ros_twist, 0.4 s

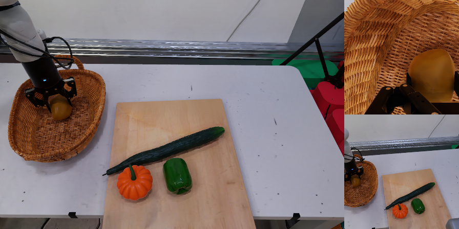R 440 371 36, 0 0 -100, 81 -58 0, 60. Camera 149 -203 627, 57 31 -76, 49 -87 1

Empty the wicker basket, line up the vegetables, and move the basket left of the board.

twist: {linear: {x: 0.000, y: -0.014, z: 0.086}, angular: {x: 0.00, y: 0.00, z: 0.00}}
gripper: {position: 0.020}
